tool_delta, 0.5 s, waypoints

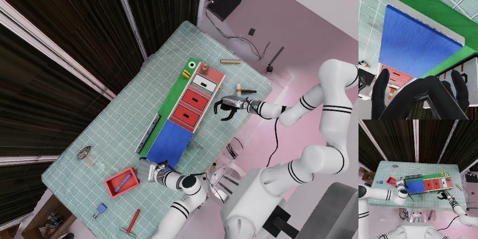R 179 985 166, -68 38 -63, -55 30 78, 37, tips -23 90 124, -43 119 151, -31 77 82, -45 76 74, -65 69 67. L -113 949 -39, 27 79 56, -96 25 10, 93, tips 27 74 137, 42 155 146, 39 79 96, 49 70 65, 58 73 48. Camera 1123, -1 99 15, 100 1 0

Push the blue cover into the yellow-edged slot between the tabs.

R504489536498515523506t500500499i500500500 L466478557485481492507t500500500i500499500r500500500
